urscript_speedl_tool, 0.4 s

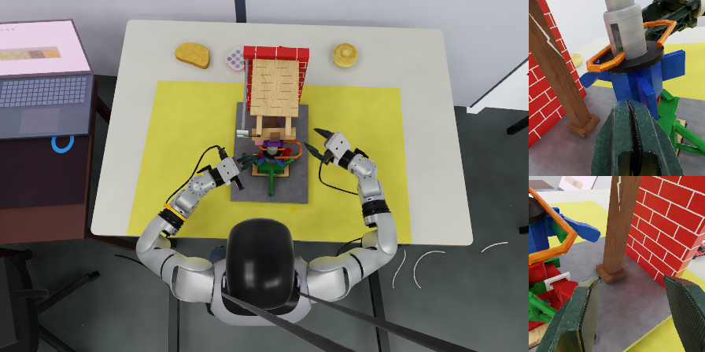R 141 891 386, -75 21 63, 60 -17 78, 44. L -16 897 329, 86 7 50, 47 24 -85, 0. Camera 1024, 1 96 30, 100 -1 0

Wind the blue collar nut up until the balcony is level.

speedl(in_tool([0.109, 0.026, 0.038, 0.16, 0.28, 0.19]), a=5) # right
rq_move(109) # right
speedl(in_tool([0.000, 0.002, 0.001, 0.00, 0.00, 0.00]), a=5) # left
rq_move(255) # left
